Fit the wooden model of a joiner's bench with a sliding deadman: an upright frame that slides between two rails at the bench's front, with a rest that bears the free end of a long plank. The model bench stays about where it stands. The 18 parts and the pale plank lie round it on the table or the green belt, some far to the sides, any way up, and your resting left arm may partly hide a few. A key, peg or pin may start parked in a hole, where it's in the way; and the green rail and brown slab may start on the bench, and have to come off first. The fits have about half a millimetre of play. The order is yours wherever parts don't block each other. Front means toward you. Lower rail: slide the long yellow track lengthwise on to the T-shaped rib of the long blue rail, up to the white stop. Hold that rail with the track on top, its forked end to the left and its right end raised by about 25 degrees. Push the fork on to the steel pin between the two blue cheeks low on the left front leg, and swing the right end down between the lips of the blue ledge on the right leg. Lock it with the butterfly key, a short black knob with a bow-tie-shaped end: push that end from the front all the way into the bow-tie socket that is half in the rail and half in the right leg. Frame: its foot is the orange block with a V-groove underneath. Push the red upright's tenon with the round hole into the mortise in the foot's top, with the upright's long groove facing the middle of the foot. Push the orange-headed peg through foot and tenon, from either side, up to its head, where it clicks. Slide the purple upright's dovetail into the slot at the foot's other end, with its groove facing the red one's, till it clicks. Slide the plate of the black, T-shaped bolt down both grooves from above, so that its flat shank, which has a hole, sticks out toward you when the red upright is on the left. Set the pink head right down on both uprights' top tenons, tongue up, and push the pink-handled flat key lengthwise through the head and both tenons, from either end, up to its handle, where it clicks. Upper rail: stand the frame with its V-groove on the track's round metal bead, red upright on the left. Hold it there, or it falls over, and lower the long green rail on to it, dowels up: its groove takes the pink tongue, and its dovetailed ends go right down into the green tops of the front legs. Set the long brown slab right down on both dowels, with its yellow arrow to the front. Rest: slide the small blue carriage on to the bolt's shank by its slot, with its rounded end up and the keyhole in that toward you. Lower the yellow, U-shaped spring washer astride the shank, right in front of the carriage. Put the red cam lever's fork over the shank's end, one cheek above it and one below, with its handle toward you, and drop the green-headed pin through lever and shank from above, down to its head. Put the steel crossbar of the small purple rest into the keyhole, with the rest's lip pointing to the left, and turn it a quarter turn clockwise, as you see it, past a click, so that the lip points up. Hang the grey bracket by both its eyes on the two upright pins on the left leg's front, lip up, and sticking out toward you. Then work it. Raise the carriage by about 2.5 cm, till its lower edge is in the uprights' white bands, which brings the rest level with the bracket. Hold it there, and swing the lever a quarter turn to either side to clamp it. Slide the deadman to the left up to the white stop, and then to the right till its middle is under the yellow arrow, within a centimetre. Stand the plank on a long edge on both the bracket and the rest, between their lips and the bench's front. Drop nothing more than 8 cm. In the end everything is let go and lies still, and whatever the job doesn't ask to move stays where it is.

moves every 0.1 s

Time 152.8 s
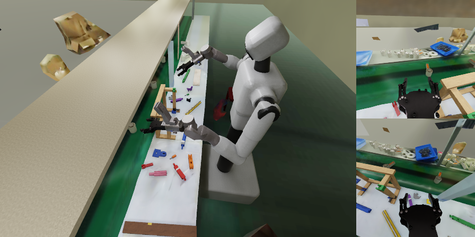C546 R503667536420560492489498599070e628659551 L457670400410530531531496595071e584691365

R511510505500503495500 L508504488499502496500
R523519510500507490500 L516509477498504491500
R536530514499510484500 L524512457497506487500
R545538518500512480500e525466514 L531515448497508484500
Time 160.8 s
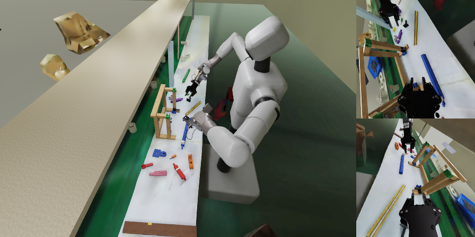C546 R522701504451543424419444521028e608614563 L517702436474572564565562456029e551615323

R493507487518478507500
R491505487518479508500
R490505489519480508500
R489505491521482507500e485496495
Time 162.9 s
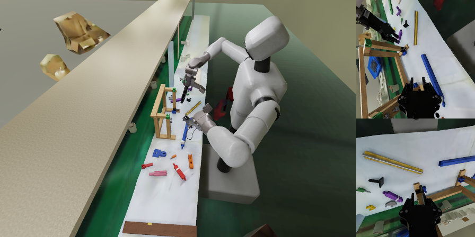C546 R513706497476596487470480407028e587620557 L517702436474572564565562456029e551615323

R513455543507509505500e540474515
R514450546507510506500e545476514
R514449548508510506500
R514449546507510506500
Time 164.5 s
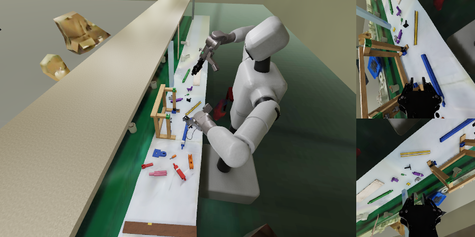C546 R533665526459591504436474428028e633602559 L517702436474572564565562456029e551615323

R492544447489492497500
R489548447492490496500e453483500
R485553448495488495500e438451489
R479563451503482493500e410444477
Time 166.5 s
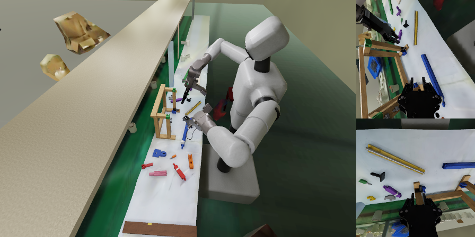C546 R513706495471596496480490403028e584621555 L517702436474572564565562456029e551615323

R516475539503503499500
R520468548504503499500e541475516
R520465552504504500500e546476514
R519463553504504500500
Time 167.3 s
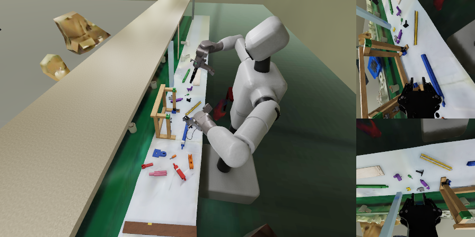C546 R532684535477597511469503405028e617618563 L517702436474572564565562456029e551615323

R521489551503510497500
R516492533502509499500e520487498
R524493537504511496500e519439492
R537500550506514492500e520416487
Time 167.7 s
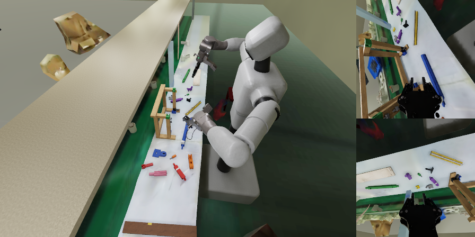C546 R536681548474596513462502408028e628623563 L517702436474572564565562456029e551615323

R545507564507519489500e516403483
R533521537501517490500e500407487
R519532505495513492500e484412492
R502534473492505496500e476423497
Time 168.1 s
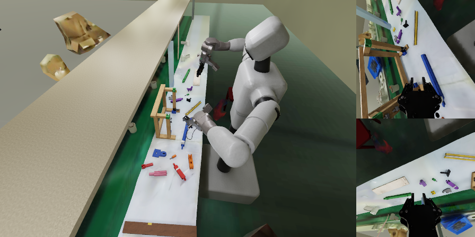C546 R548690562486598516443505418028e636622561 L517702436474572564565562456029e551615323

R488530453490498501500e474435500
R482525442491493503500e472450503
R481521442492492504500e472468504
R479514440493491504500e472494505
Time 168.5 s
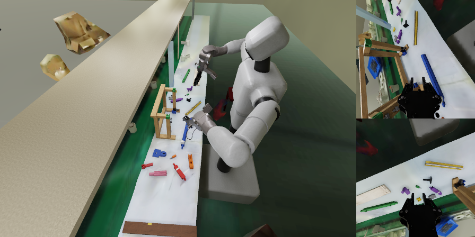C546 R540700539480598503449492414028e628623563 L517702436474572564565562456029e551615323

R478508441495491504500e472523502
R474499440497490504500e469552496
R474493441499489504500e466571490
R472485443501489505500e460565489
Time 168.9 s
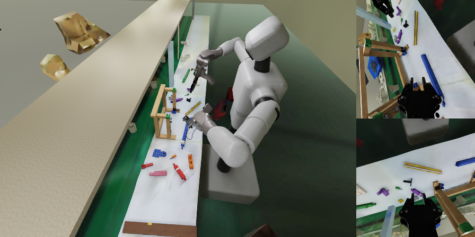C546 R529699516474596496461486409028e612622563 L517702436474572564565562456029e551615323

R472480444502489505500e455555488
R468484445504487505500e447549484
R466489445505486504500e441544478
R466514457506488501500e446550473
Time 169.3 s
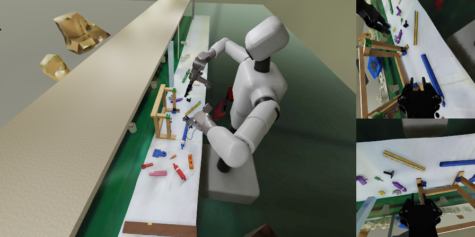C546 R518693497469595497477489403028e592622559 L517702436474572564565562456029e551615323

R468536469507490498500e453556470
R479544486507493496500e470558475
R486541495509496493500e477559477
R485538495509497494500e476557476
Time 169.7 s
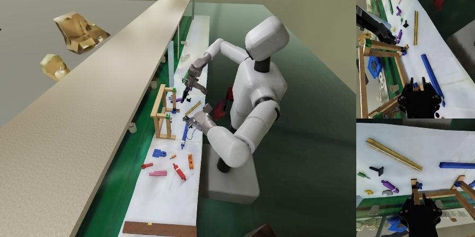C546 R511702490468595496486491401028e581622554 L517702436474572564565562456029e551615323

R483543495510496493500e473555474
R483543495510496493500e473555474
R483543494510496493500e473555474
R483543494510496493500e473555474
R483543494510496493500e473555474
R483543494510496493500e473555474
R483543494510496493500e473555474
R483543494510496493500e473555474
R483543494510496493500e473555474
R483543494510496493500e473555474
R483543494510496493500e473555474
R483543494510496493500e473555474
R483543494510496493500e473555474
R483543494510496493500e473555474
R483543494510496493500e473555474
R483543494510496493500e473555474
R483543494510496493500e473555474
R483543494510496493500e473555474
R483543494510496493500e473555474
R483543494510496493500e473555474
R483543494510496493500e473555474
R483543494510496493500e473555474
R483543494510496493500e473555474
R483543494510496493500e473555474
R483543494510496493500e473555474
R483543494510496493500e473555474
R499509501499498500500
R499509501
R501505502
hold
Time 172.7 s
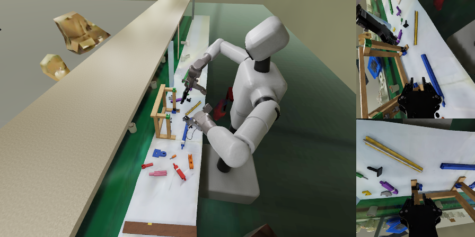C546 R511704490468595495488490401028e581622554 L517702436474572564565562456029e551615323

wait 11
R503491501
R506482501
R507475501
R507474501e507474502
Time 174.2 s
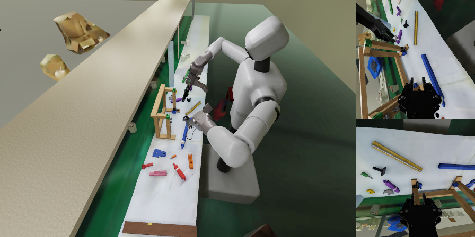C546 R514698491469595494488490401028e584619555 L517702436474572564565562456029e551615323

R506474501e507469501
R504473504
R502483502
R501494501
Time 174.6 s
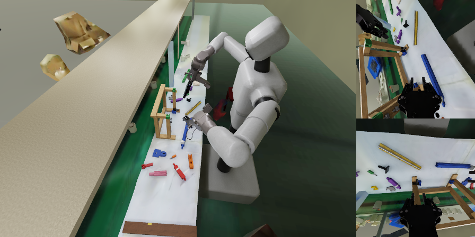C546 R515691491468595495488490401028e586612556 L517702436474572564565562456029e551615323

hold
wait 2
R500499504500503501500e503499501
R499498515499509501500e510498504
R499498530497517501500e521498509
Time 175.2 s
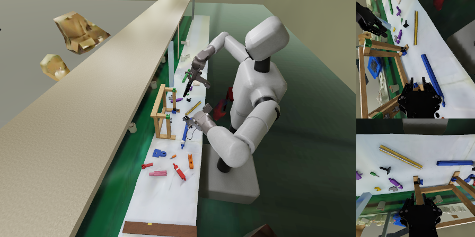C546 R515690493467594496482490402028e587611557 L517702436474572564565562456029e551615323

R500497544495525501500e532499512
R504498554493532502500e541502513
R509499560490537503500e550506513
R516503560487541502500e555513511
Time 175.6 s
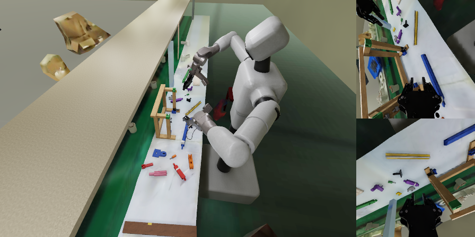C546 R517690514465593501443479421028e603612562 L517702436474572564565562456029e551615323

R521507555484545502500e557521507
R526513545481546501500e556530502
R530519530478545500500e553538497
R532527514476543498500e548543491
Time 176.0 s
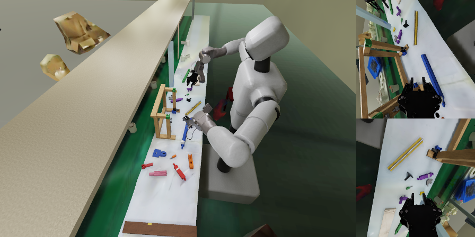C546 R529697534465594499407465489028e627626562 L517702436474572564565562456029e551615323

R528528495474539497500e539551486
R520525475472534497500e530555482
R515522464473529496500e521552479
R511519454474523494500e512549478
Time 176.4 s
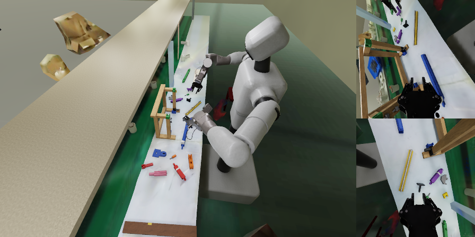C546 R538708524467592480413479545028e639646555 L517702436474572564565562456029e551615323

R506513451476518494500e505543478
R502507454480513496500e501536480
R500503464485508497500e500526484
R499501477491504498500e498515491
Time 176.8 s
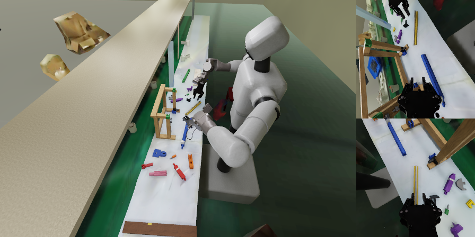C546 R540711508469587462421499562028e640658548 L517702436474572564565562456029e551615323

R499500491497502499500e498506496
hold
hold
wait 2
L498501498e501499499
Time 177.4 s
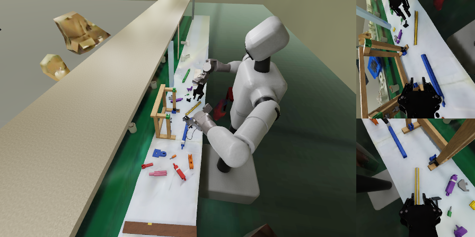C546 R540711506469587461422500563028e639660548 L517702436474572564565562456029e552615323

L493502490498498500500e503497497
L485504478496495500500e507493494
L477505465494493500500e512490491
L472506455492491500500e516489489
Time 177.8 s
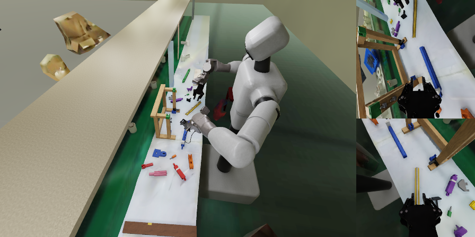C546 R540711506469587461422500563028e639660548 L511704426471576558568559456029e555612320

L469504446492489499500e520488487
L468502438492487498500e524488485
L468500432492486498500e527490484
L472498429494485497500e530493484
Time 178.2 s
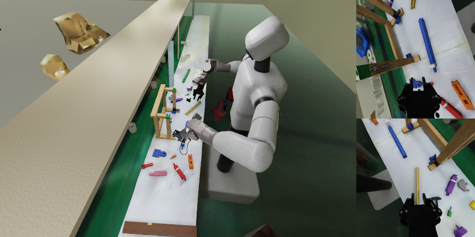C546 R540711506469587461422500563028e639660548 L501705404465583544575553461029e563608315

L477497428496483495500e532496484
L482497430498482494500e533502484
L489498437500483494500e533508485
L496500445503484493500e532514486
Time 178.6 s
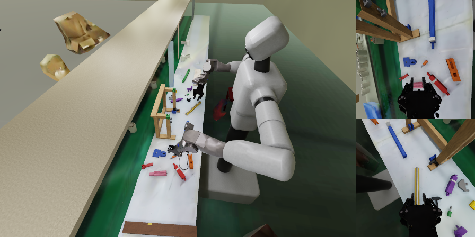C546 R540711506469587461422500563028e639660548 L495705374465588532588542480029e577610309

L502503456506486491500e529519488
L505505468508488491500e525525491
L508507482510490490500e520529493
L510509496512492490500e514532496
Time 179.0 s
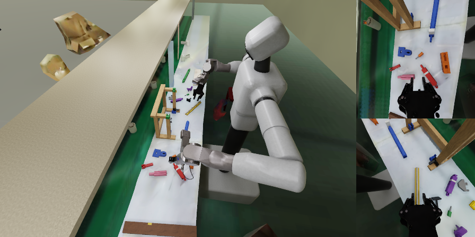C546 R540711506469587461422500563028e639660548 L499708363473589538596529499029e586619305

L509509507513495490500e508533499
L511510518514499490500e502534502
L507506530515502491500e494529504
L507503532512505492500e489527506
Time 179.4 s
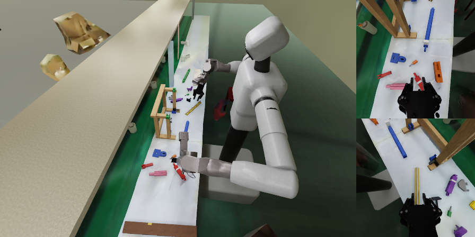C546 R540711506469587461422500563028e639660548 L504712371487583554599514503029e586632306

L506500537512507493500e486528508
L506498538511508493500e483524509
L506496537509509494500e481520510
L505495534507509495500e481516510
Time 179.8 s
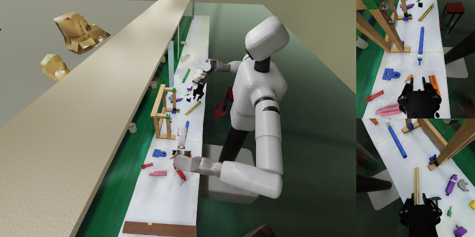C546 R540711506469587461422500563028e639660548 L508711385502575566600504492029e580641309

L505494531506509496500e481512510
L504494526504508497500e483509509
L503495520503507498500e486506508
L502496514502505498500e489504506
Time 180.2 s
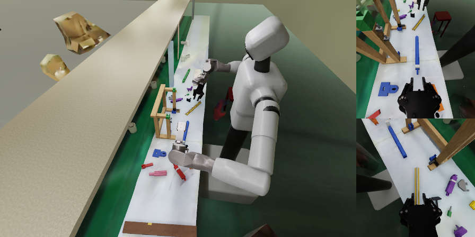C546 R540711506469587461422500563028e639660548 L510709395512571569598501482029e574645313

L501498508501503499500e493502504
L500499504e497501502
hold
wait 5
R500506500500500500508
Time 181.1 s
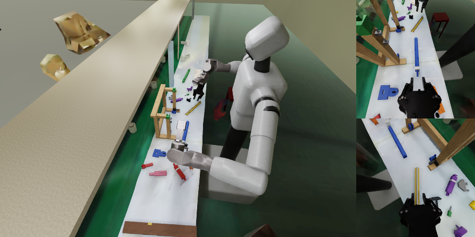C546 R540712506469587461422500563029e639660548 L510709396514571569598500480029e573645313

R500512500500500500508
R501516499499500500505
R501517499e501498501
R501514500e500495503
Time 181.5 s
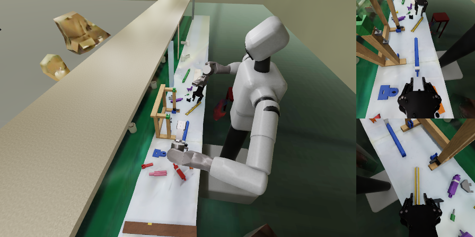C546 R539717506468586461422500563035e640661547 L510709396514571569598500480029e573645313

R503510501
R502505501
R501503501
R501502501
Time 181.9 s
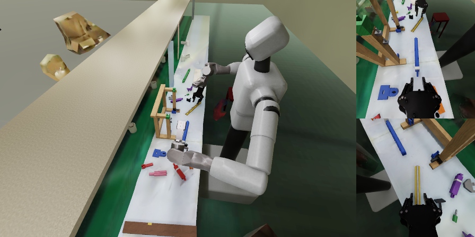C546 R540719506468586461422500563035e640660547 L510709396514571569598500480029e573645313

hold
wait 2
R498508497
R495515495501500500500
R495515493
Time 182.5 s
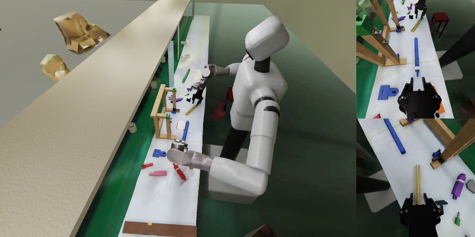C546 R539722505468587461422500563035e639661547 L510709396514571569598500480029e573645313

R497508495
R497506496
R497507497
R497507497
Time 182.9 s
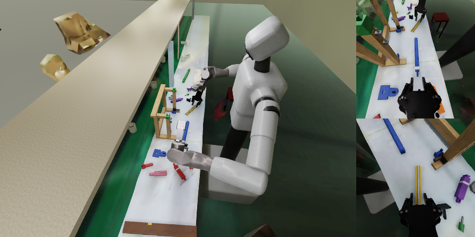C546 R538725503468587461422500563035e638663546 L510709396514571569598500480029e573645313

R497507497
R497506497
R497506497
R497506497
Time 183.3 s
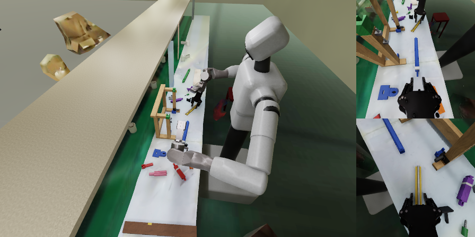C546 R537728502468587461422500563035e636664545 L510709396514571569598500480029e573645313

R498504498
hold
R499500500500500500465
R499500500500500500465
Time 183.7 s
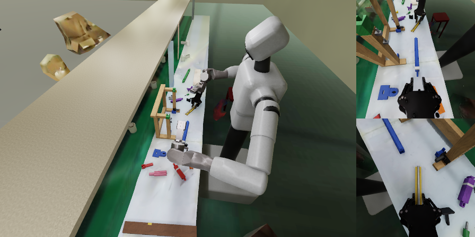C546 R537729502468587461422500563022e636665545 L510709396514571569598500480029e573645313

R500500500500500500478
R500500500500500500479
R500500500500500500479
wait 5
R500491500 L501510500500500500493
R500483500 L501520500500500500493
R500475500 L503527500500500499495
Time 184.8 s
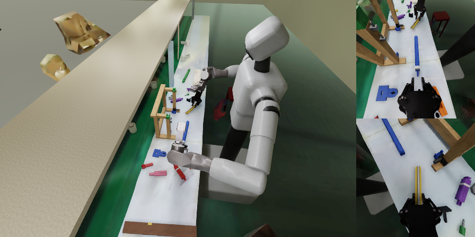C546 R537724502468587461422500563022e635664546 L510713396514571569598501480024e572647314

R500473500 L503528501
R497483496500494500490 L502522501
R494494491500489500490 L502515500e496499502
R490500488500486500490 L500507500e496494500
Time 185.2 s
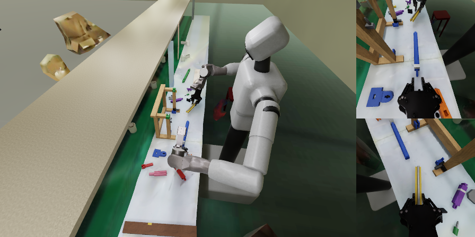C546 R536719499473587458416501554022e631662549 L511721397515570569598500480023e571649316

R488501486501484501490 L500502498
R486501484501482501490 L499500498
R486500482500481500490e461495506
R485499483500483500490e463494505
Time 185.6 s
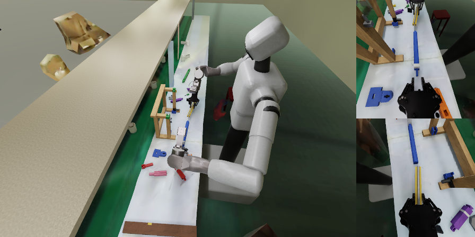C546 R532721491485586452405501531022e618662550 L511721397515571569598500479023e571648315

R487499488501485501490
R490503490500491501490
R493507490500496500490
R497508493e490493504 Le497493499
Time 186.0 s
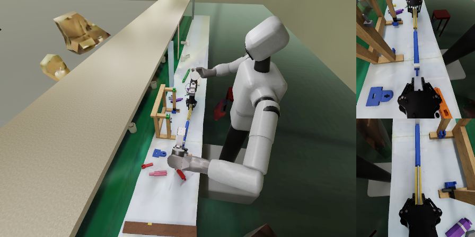C546 R529723487490587451402500520022e610663550 L511721397514571569598500480023e571648315

R498506494e492489507 Le496493499
R500504501
hold
hold
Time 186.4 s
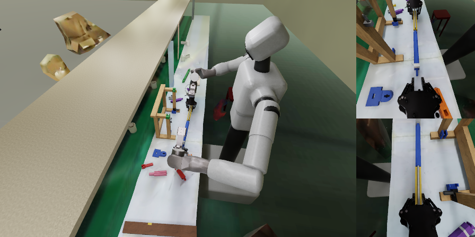C546 R528724486491587451402500519022e608661551 L511721397514571569598500480023e570646315

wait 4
L501505506
L501510510
L503511512
L503507507
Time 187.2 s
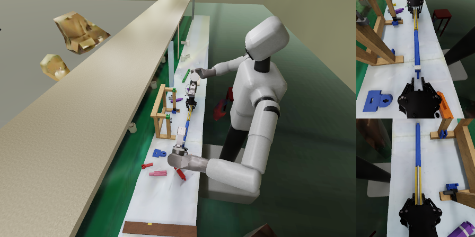C546 R528724486491587451402500520022e608660551 L510724399514571569598501480023e569648316

L503506506
L502507506
L503508506
L503507506
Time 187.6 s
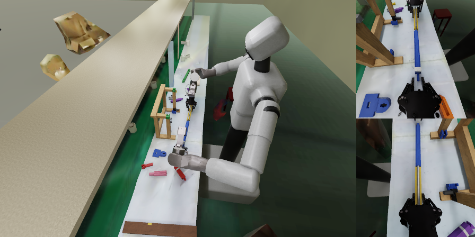C546 R528724486491587451402500520022e608660551 L511726402514571569598501480023e568649317

L503507506
L503507506
L502505504
L502503502e497497500
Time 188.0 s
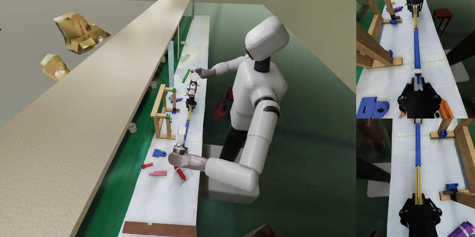C546 R528724486491587451402500520022e608660551 L511728403514571569598500480023e568650318

L501502501e497496500
L501500500500500500478
L500500500500500500478
L501500500500500500489
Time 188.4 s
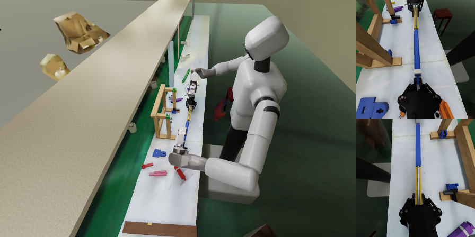C546 R528724486491587451402500520022e608660551 L511728403514571569598500480008e567649318

L501500501500500500494
L501500500500500500494
L501500500500500500494
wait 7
R499499499
R498499498
R499499497
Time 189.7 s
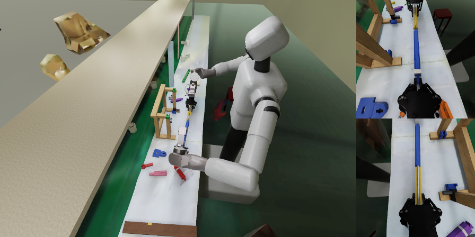C546 R528723486490587451402500520022e608660551 L512728403514571569598500480008e568649318

R500500496e496493504
R500500496e496492505
R500500499
R499500498
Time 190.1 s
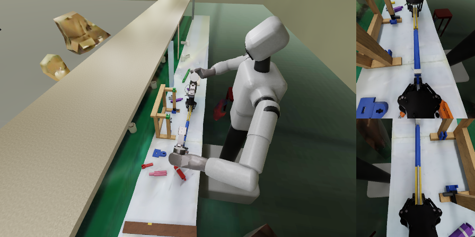C546 R528724485491587451402500519022e607658552 L512728403514571569598500480008e568649318

R499500497
R499500496
R499500495e496495502
R499500495e495494503
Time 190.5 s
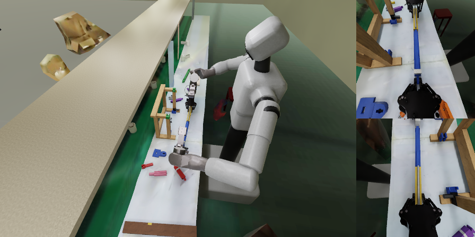C546 R527724483491587451402500520022e606658552 L512728403514571569598500480008e568649318

R499500497
R499500497
R500500496
R500500496
